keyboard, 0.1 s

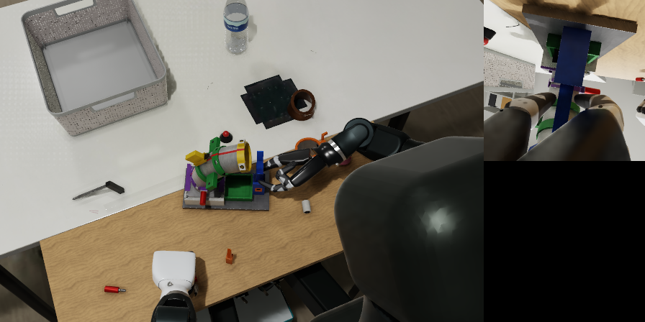R 40 1026 521, -92 39 8, -1 18 -98, 19, tips -21 56 216, -14 91 210, -21 60 145, -42 70 137, -64 81 133. L -103 1080 305, 32 93 15, -24 -7 97, 29, tips 24 91 185, 17 142 182, 26 99 132, 45 106 120, 66 117 112. Camera 1107, 0 88 48, 100 0 0

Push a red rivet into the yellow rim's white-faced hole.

R> z9 L> a1 f1 x3
